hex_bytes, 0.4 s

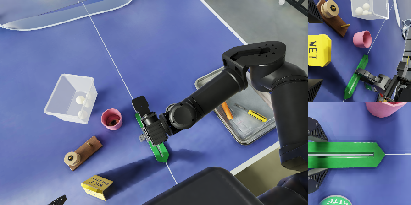R -11 742 200, -9 98 16, 89 0 46, 56. L -223 619 -43, 26 55 79, 95 0 -31, 105. Camera 756, 0 90 43, 100 0 0

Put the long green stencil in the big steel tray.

81780C7678048037FF9D980080080080080080008C
